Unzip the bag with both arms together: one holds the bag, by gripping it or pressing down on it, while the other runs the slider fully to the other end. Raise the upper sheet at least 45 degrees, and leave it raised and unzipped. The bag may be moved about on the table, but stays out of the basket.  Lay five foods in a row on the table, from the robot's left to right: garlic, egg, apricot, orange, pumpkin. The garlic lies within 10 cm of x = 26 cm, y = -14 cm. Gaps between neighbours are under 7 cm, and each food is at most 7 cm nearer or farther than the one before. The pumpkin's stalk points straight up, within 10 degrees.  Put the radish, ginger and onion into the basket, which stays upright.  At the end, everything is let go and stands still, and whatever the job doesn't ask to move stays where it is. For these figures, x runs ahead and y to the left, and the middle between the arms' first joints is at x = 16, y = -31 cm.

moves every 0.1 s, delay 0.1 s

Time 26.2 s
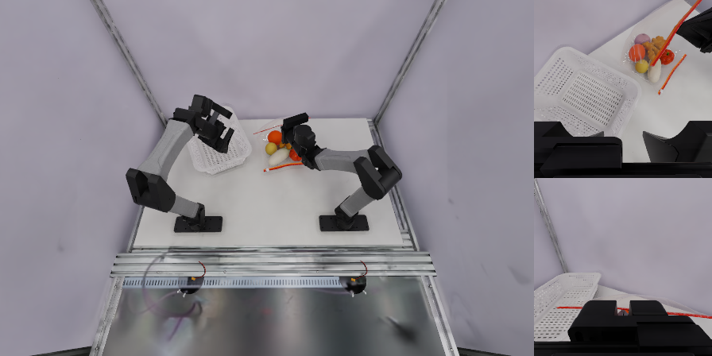C559 R505681434459505591591502541000 L444686400532586541580499439074

R471489556497498496500
R471496557496498495500
R471503556496498495500
R472508555496498495500
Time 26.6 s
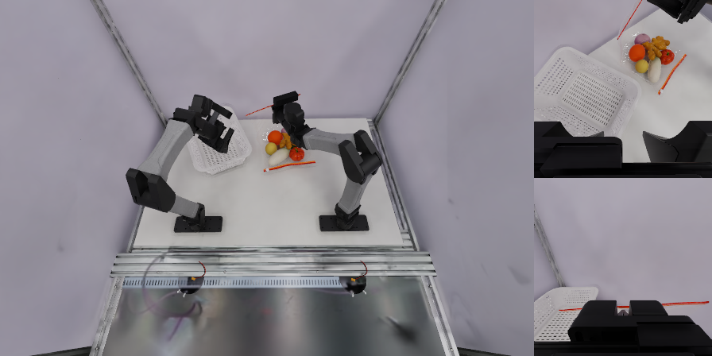C559 R495675453459505591591502541000 L444686400532586541580499439074

R476511548497498496500
R479513542497498496500
R484513531497499496500
R487511524498499497500
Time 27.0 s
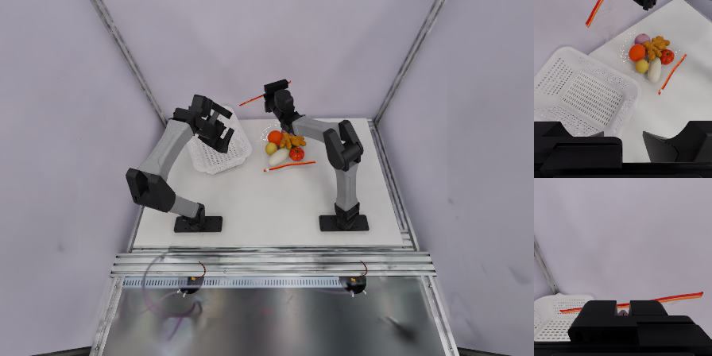C559 R488677467458507591591501542000 L444686400532586541580499439074

R492509514498499497500
R496508508498499497500
R503506492498499497500
R509505479498499497500
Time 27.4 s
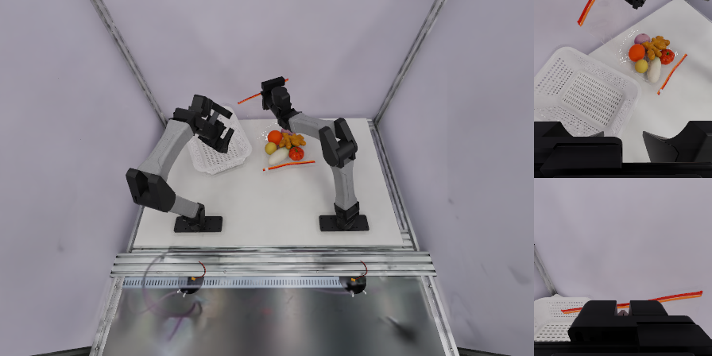C559 R487678470458507591591501542000 L444686400532586541580499439074

R522506464496500496540
R532498455496500497540
R549491459491501496540 L513504504500498500500
R560494466485502494540 L526507508501496499500
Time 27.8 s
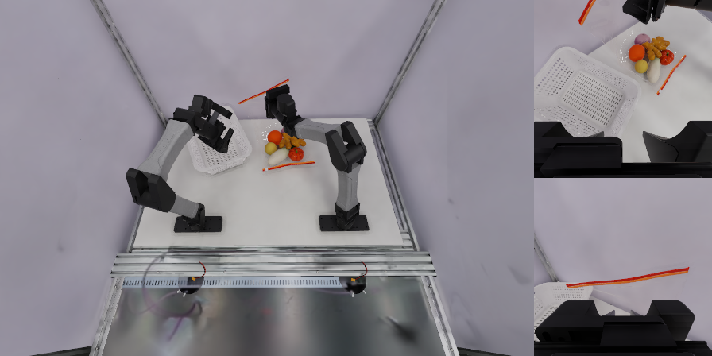C559 R496683457459517589591500542048 L444686400531586540580499440074

R571505473479503492527 L547512516503493498500
R577523473472503489516 L562514522505490497500
R576539467466501487500 L570515528506486496500
R572546461463499486500 L573514533507483495500
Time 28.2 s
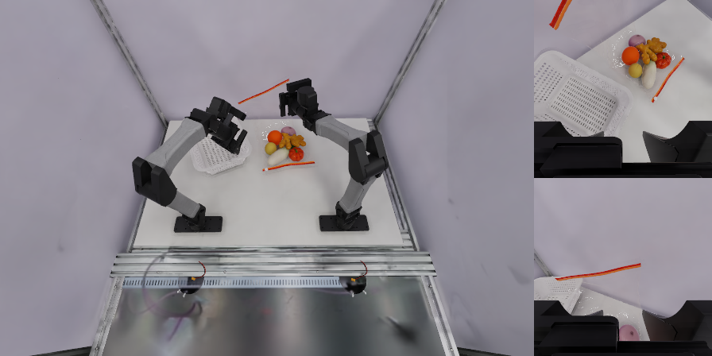C559 R521679453467534588594501535074 L461693403529587539580500440074

R569542459464498486500 L574509537509481494500
R567530459467497487500 L578502540512480492500
R560519462471497489500 L578499539513481491500
R555513465474497491500 L577500537512481491500
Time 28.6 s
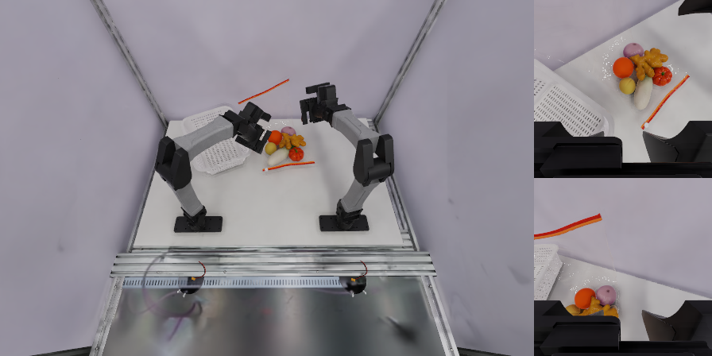C559 R546691445476565572595500531074 L484701411524585546587503450074

R544511469478496492500 L570501533510483492500
R537514472479496493500 L563502529509484492500
R526517477482495494500 L548504526507487493500
R519516481484496496500 L535506524506490494500
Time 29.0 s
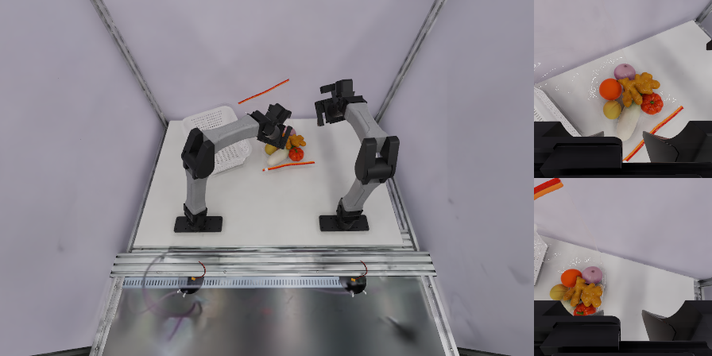C559 R560693438481577561595499530074 L504705420520581554592503461074

R510511487489496497500 L522506521504493495500
R504504492494497498500 L516506518504495496500
R500501497497497499500 L511500513503496496500
R499499499498498500500 L509495510503497496500
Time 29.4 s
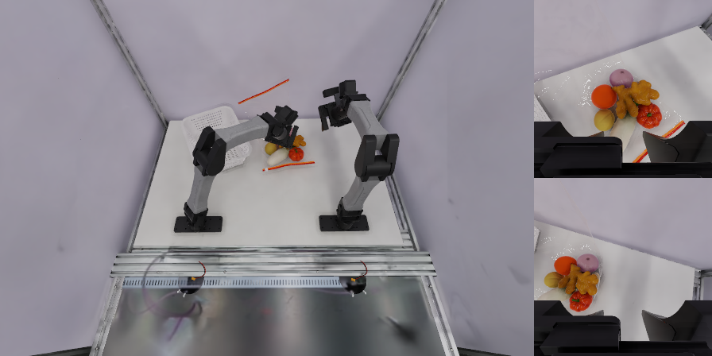C559 R563695435482582554595500532074 L508710423518581556593503465074

L508492509503497496500
L508491508504498496500
R500498502 L507492507503498496500
R500498502 L507494506503498496500
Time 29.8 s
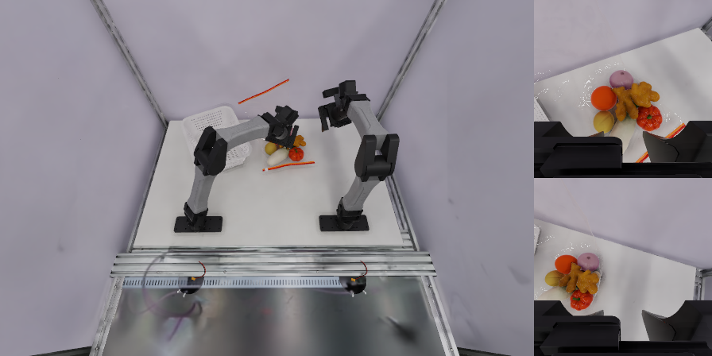C559 R562695434482583553595500532074 L508709424519580557594503465074

R500499502 L506494506502498496500
L506494505502498497500
L506495505502498497500
L506494505502498497500
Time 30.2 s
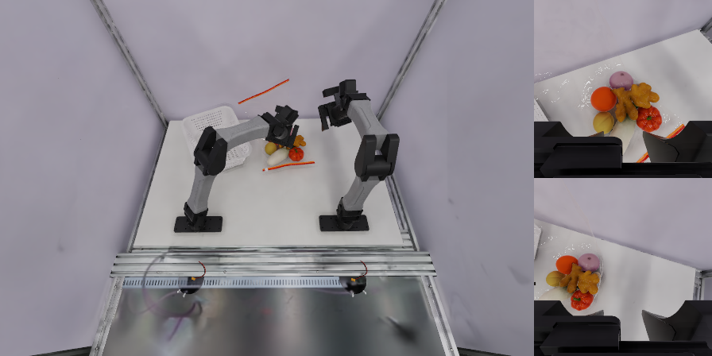C559 R562695435481583553594500533074 L508709424519580557594503465074

L506494505502498497500
L506494505502498497500
L506495505502498497500
L506494505502498497500
L505495504502498497500
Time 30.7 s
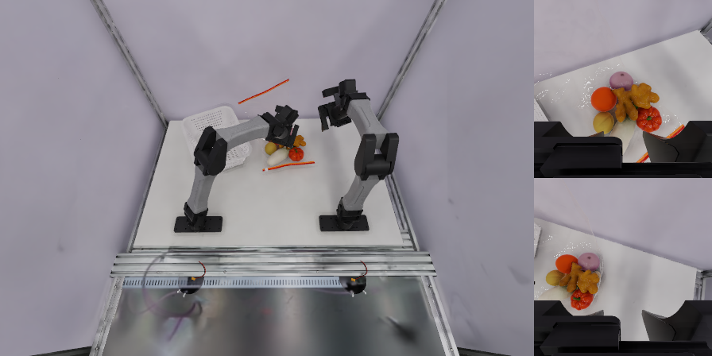C559 R562695435481583552594500533074 L508709424519580558594503466074

L505496504502499497500
L505496504502499497500
L504496503
L504497503
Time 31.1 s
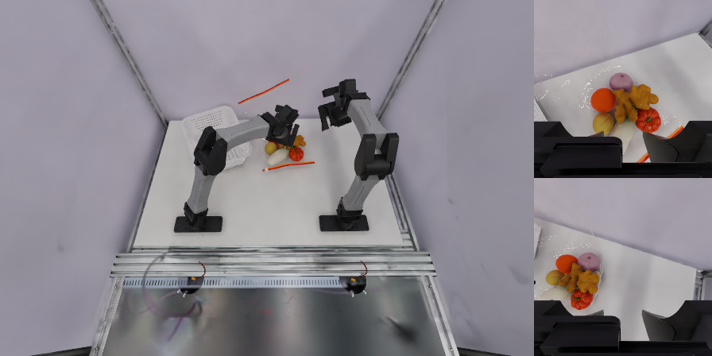C559 R562695435481583552594500534074 L509709425519579558594502466074

L503497502
L503497502
L503497502
L503498502
L503498502
L503497502
L507501501501493499500
L510504501501488499500
L510503501500489499500
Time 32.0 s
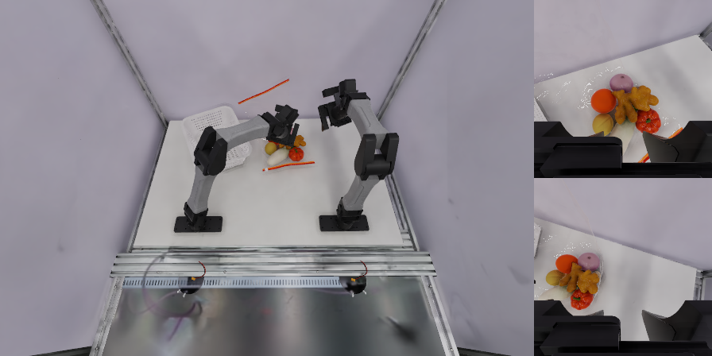C559 R562695435481583552594500534074 L510709426517578560596501471074

L506503498500493500500
L503510500499496500500
L503516505
L504524509
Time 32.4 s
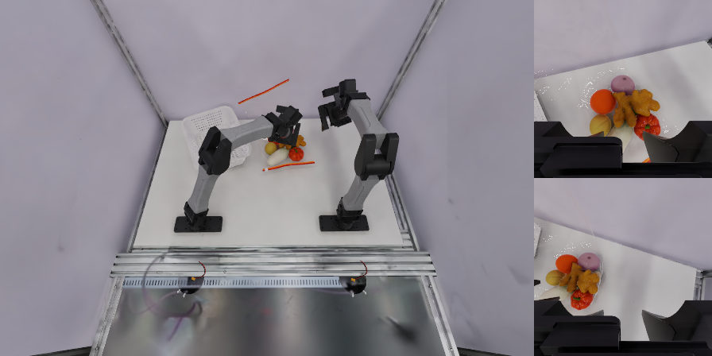C559 R562695435481583552594500534074 L511711427514578561597501475074

L506529511
L505526512
L504523511
L504519510
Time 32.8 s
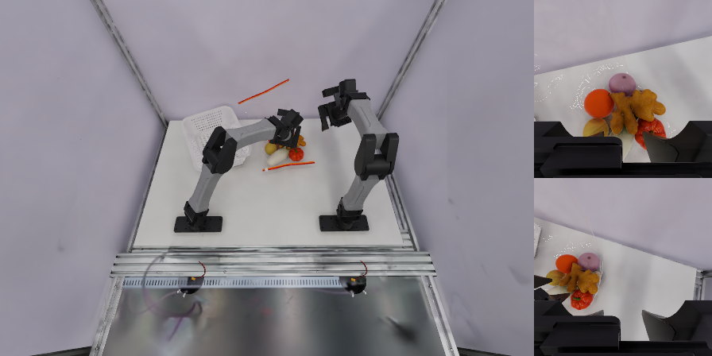C559 R562695435481583552594500534074 L512718430513579560597502477074

L505518508
L505518506
L504518506
L503514504
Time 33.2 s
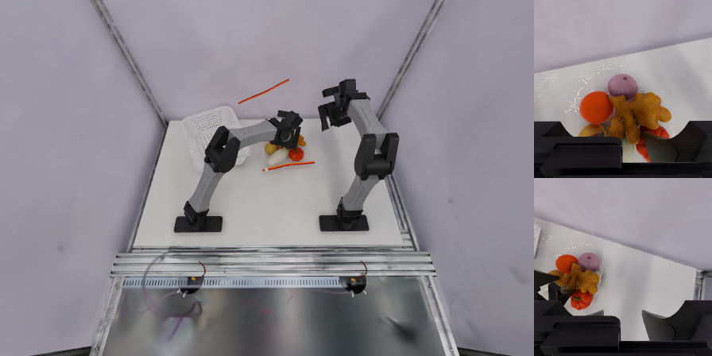C559 R562695435481583552594500534074 L513722432513578561597501477074

L502510502
L501507500
L501506499
L501506499
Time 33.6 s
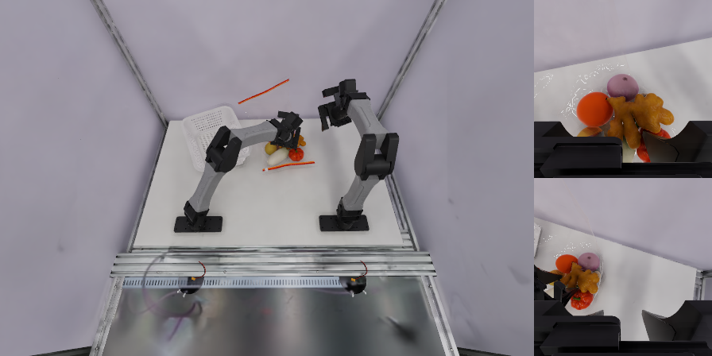C559 R562695435481583552594500534074 L513723433513578561597501478074

L501506499
L501506499
L501506499
L501506498
L501506499
L500506499
L500506498
L500506498
L500506498
L500506498
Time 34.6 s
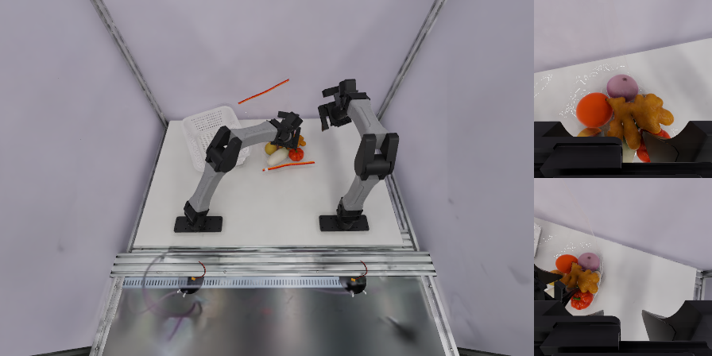C559 R562695435481583552594500534074 L513723433514578562597501477074

L500506498
L500506498
L500506498
L500506498
L500505498
L500504497
L500504497
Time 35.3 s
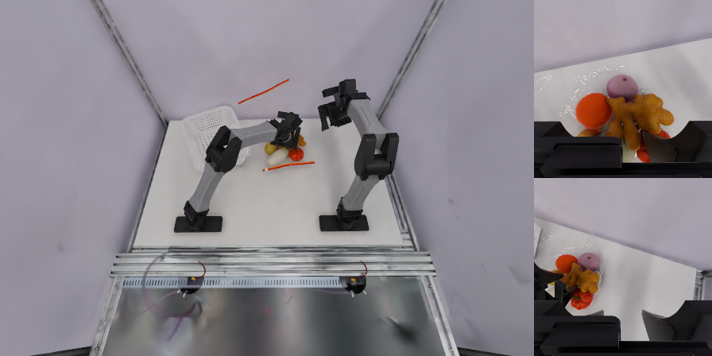C559 R562695435481583552594500534074 L513724433514577562597501477074

L500504497
L500504497
L500504497
L500504497499501501460
L500504497499501501460
L500503498499501501464
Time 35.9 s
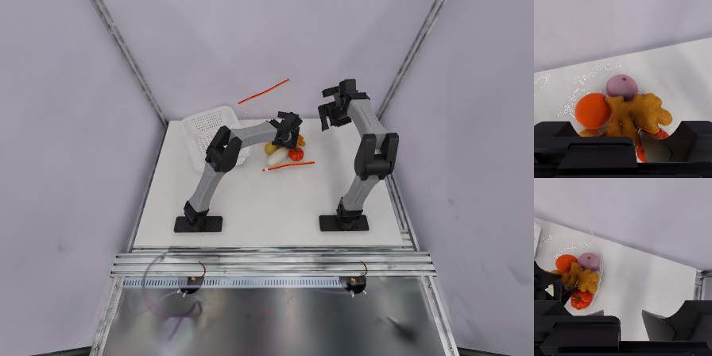C559 R562695435481583552594500534074 L513724433515578561597500477058

L499503498499500501467
L499502498499500501467
L499502498499500501467
L499502498
L499502498
L499502498
L499502498
L499487495
L499471492
L497450487
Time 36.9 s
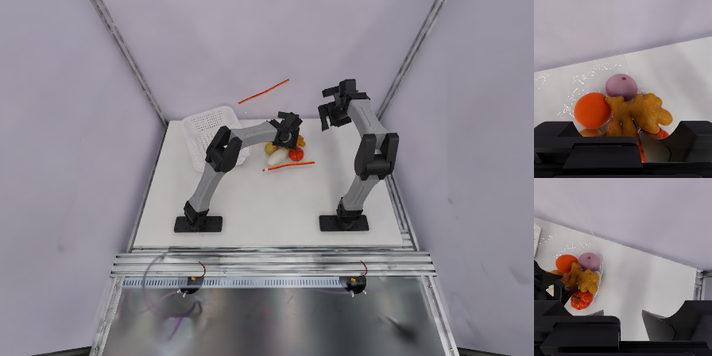C559 R562695435481583552594500534074 L513724432514579560597501476058

L497430485
L491422483503497498490
L483418481504494497490
R486502501499499499500 L457431477504488497490
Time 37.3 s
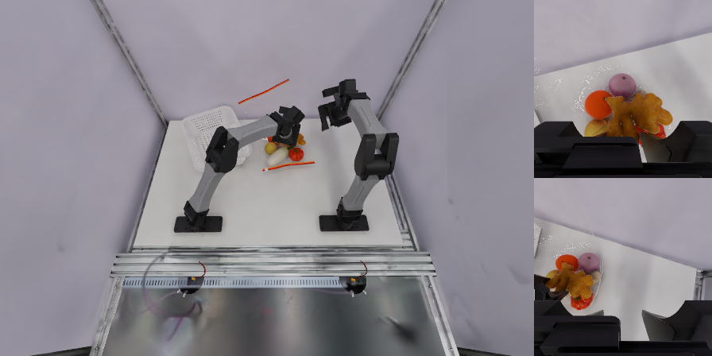C559 R562695435481583552594500534074 L511712428511581557597504476058

R472503503498499499500 L437443477505483498490
R449507505496499498500 L421459476505480499490
R431509506494499498500 L413470481505477500490
R422511505492500498500 L414477494506476500490
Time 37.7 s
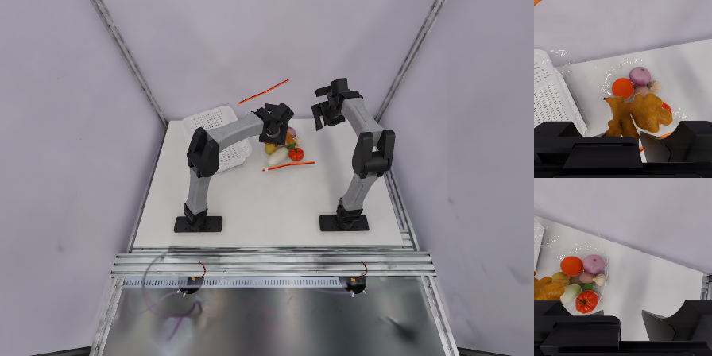C559 R549696437480584550593500538074 L490702417501582557599507489058

R423513503492502498500 L417479503507476499490
R428513502491504497500 L422479516507477499490
R430513500491505496500 L424479524508478499490
R437512500491505496500 L427479537508479500490
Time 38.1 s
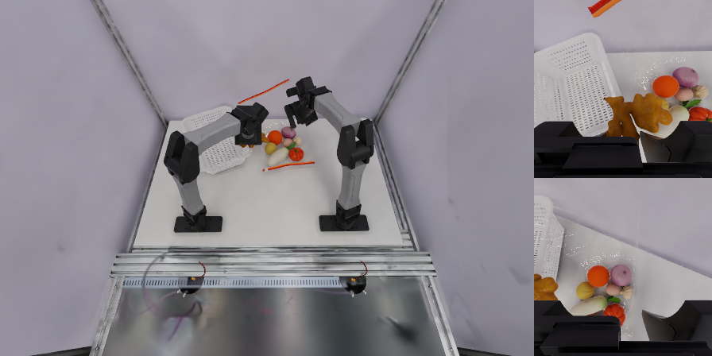C559 R522700441479588543591502541074 L464702419485583554599510513058

R443512497492504496500 L428480544508481501490
R461517495490504494500 L432481549508484501490
R475521496489504493500 L436483554508486501490
R491524495488504491500 L450491550508490501490
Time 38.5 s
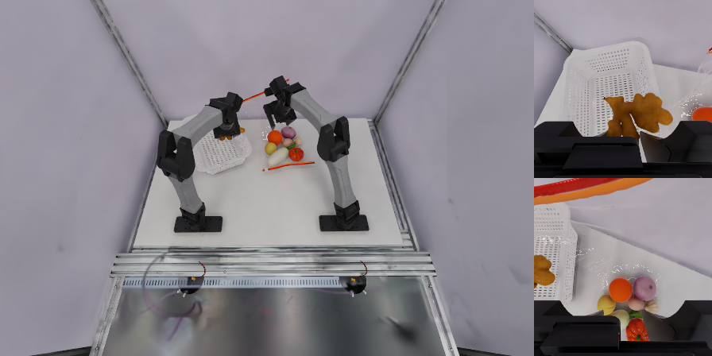C559 R503703444480590539591503541074 L439701431470582549593513535058

R501526493488504491500 L461498542507493501490
R505519489490502492500 L473505531507496500490
R505511487493501494500 L481507527508498499490
R504504489496501496500 L485513524509499499490
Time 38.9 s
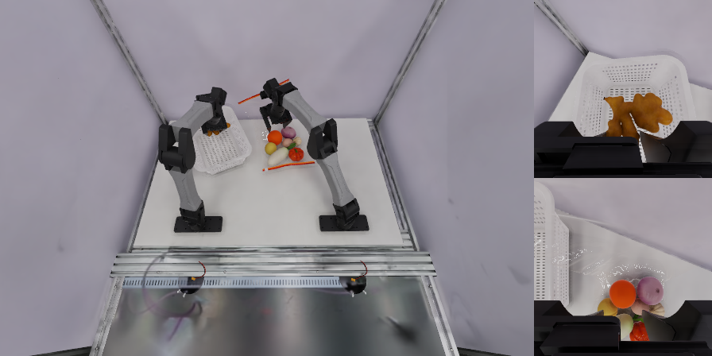C559 R503709444486594532592501539074 L426706439465581546589515542058

R502502492498501497500 L487521520508499499490
R501501494 L487531516506499499490
R501501494 L489534515507500499490
R501501494 L491532516508501499490
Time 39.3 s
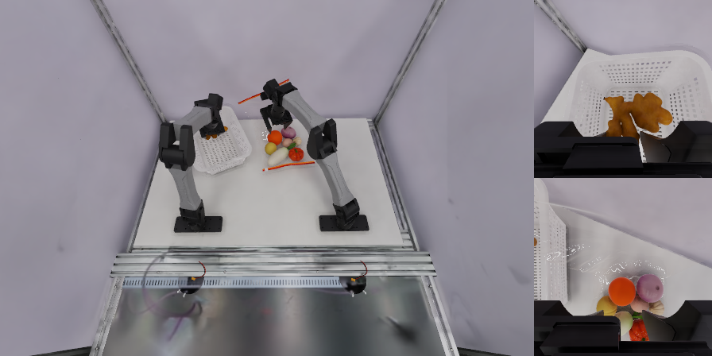C559 R503709444486594531592501538074 L421719440464582545589516543058

R500501494 L492529518509501498490
R500501494 L494519521510501498490
R500501494 L495512521510501498490
R500501494 L498500519510500499490
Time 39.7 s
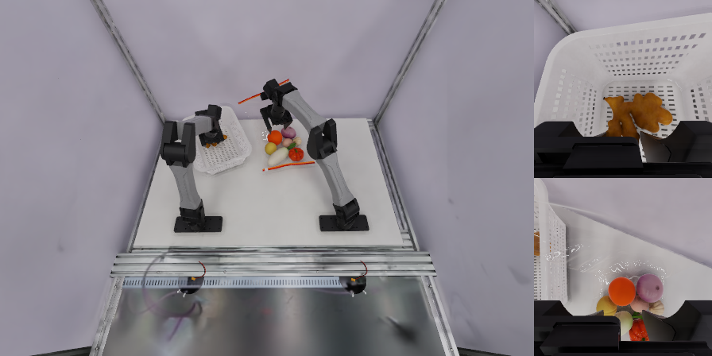C559 R503709443486594531592501538074 L419730441465581546589514543058

R500501494 L499499513507500500490
R500501494 L499497508505500500490
R500501494 L498496506504500500490
R500501495 L498496505503500500490
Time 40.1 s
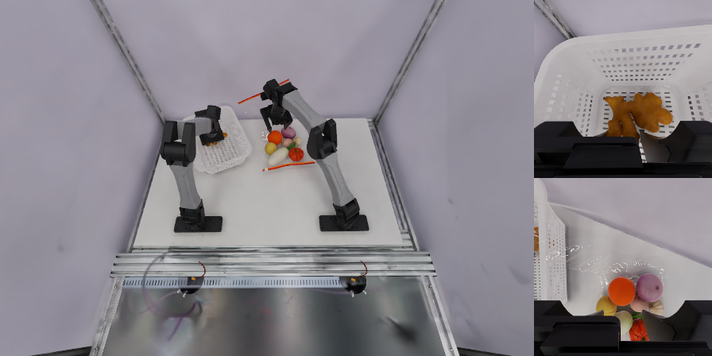C559 R504709443487594531593500538074 L419731443465580549589512543058

R499501495 L498495505503500500490
R500501496 L498495505
R500501498 L498495505503500500490
R501501498 L498495505503500500490
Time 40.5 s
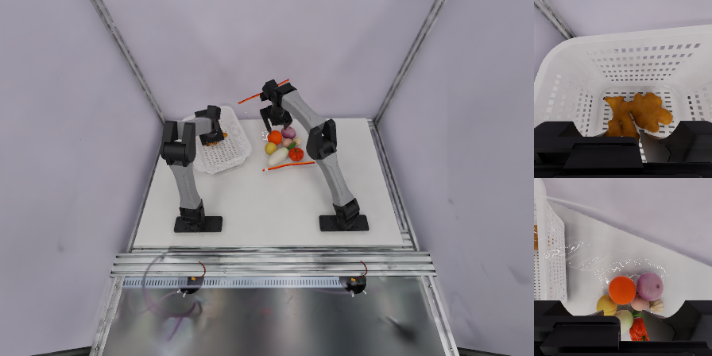C559 R503709443488594531593500538074 L419731443466580549589512543058

L498495505503500500490
L499496504
L499496503
L500496503
L500496502
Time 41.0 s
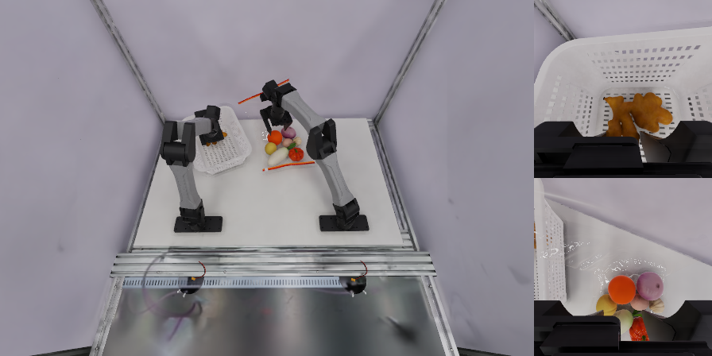C559 R504710442489595530593499538074 L418731444466579550589512543058

R499497500 L500496502
R499496500 L500496502
R499496500 L500496502
R499496500 L500496502
R499496500 L500496502
R499496500 L500496502
R499496500 L500496502
R499496500 L500496502
R499496500 L500496501
R499496501 L500496501
R499496501 L500496501
R497507504 L500496501501500500517
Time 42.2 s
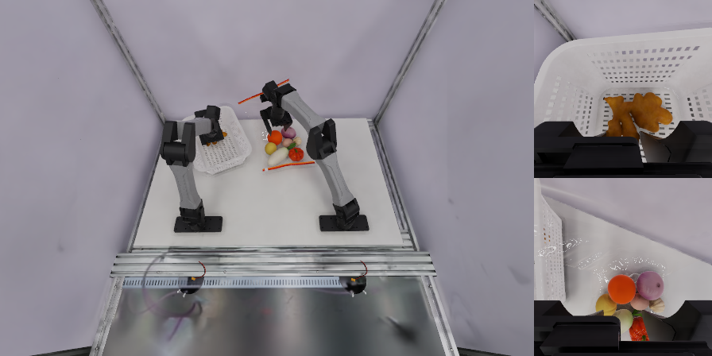C559 R504710442489595529593499538074 L418731444466579550589511543058

R496518507 L500496501501500500517
R494527510 L500496501501500500516
R493532512 L500496501
R492529515 L503481498
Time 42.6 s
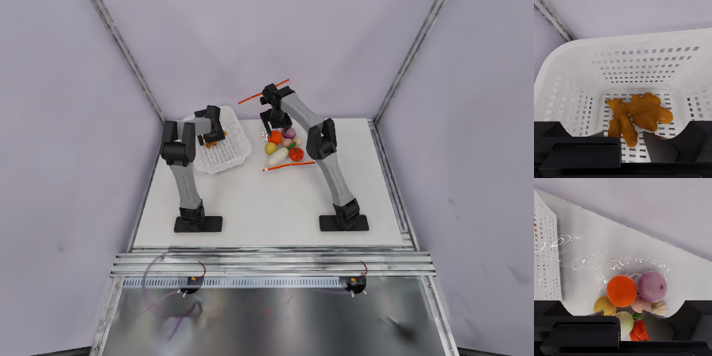C559 R504715442489595529593499538074 L418731444466579551589511543074

R492530515 L507466495
R494531512 L511445491
R496532509 L514428491
R498527507 L516428490
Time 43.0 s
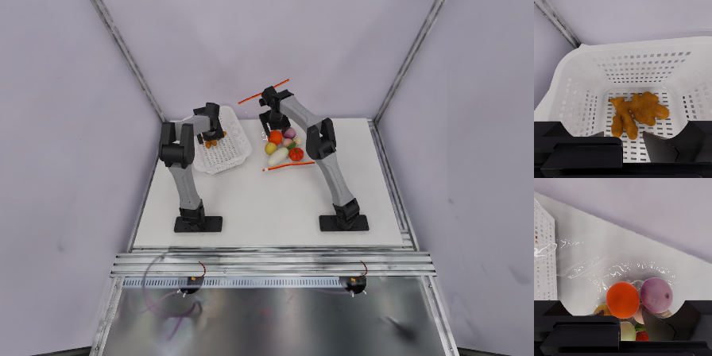C559 R502720445488594531593499538074 L420720443466579551590511542074

R498521506 L514438486
R498516506 L508459482497497502500
R499515505 L504475481495497502500
R500515504499499499465 L501487483495497502500
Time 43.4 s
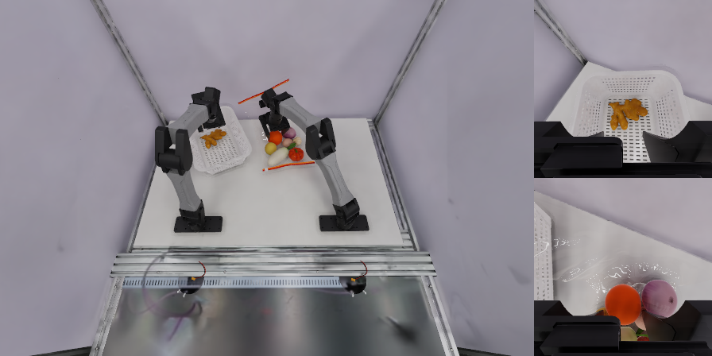C559 R501721445488594531593500538074 L424703443467577554590509542074

R500515503499500499465 L499491487496497502500
R500515503498499499478 L499490492498498501500
R500515503498499499482 L501489496
R500515503498499499483 L501489498
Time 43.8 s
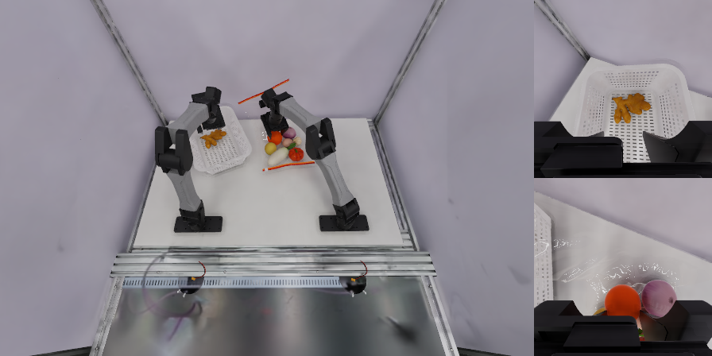C559 R502722446488594531593499538057 L424704440466579550590512542074

R500514503499500499483 L501490498
R500514503 L501490499
R500513503 L501490499
R500514503 L501490499
R500514503 L501490499
R500498502501499501490 L501490499
R500483502504499503490 L501490499
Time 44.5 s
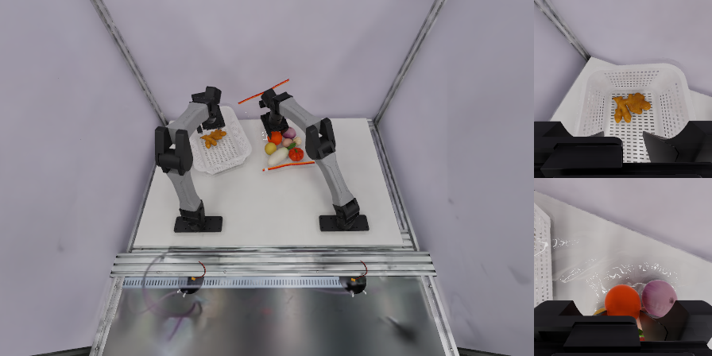C559 R502722446488594531593499538057 L424703439466580550590512542074

R501463499508499505490 L501491500
R501442496511500507490 L501492500
R504434483512500508490 L501495500
R504434472512499508490 L501498499
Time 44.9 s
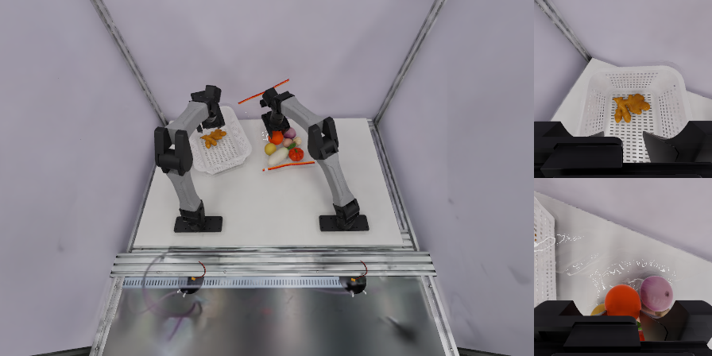C559 R503713443485593535593500538057 L424701439465579551589511543074

R510455448507500505490 L517498499501505500495
R511475435503500502490 L533498499502511499495
R513490426500500500490 L559499499502521498500
R514494425500501500490 L575499500503528497500
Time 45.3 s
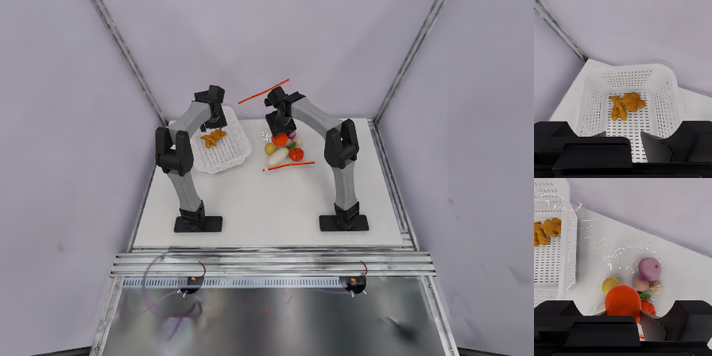C559 R509704421484592536592500540057 L432701439470578554593511536068

R514492427500502501490 L586502502503532496500
R515489428501503502490 L590503505503535495500
R516489428501503501490 L590504511503535495500
R519493424499504500490 L591505517503535495500
